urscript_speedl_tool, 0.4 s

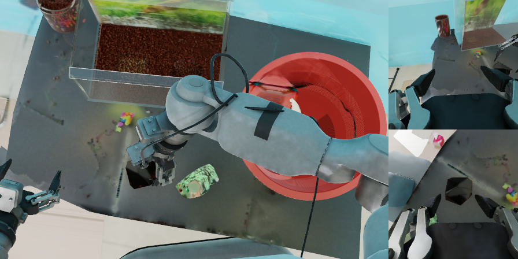R -106 1207 127, -33 91 -26, -42 11 90, 83. L -325 1103 123, 18 61 77, 98 0 -22, 100. Camera 1226, 0 98 18, 100 0 0

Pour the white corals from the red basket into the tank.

speedl(in_tool([0.000, -0.007, -0.016, 0.00, 0.00, -0.01]), a=5) # right
rq_move(41) # right
speedl(in_tool([0.000, 0.000, 0.000, 0.00, 0.00, 0.00]), a=5) # left
rq_move(0) # left
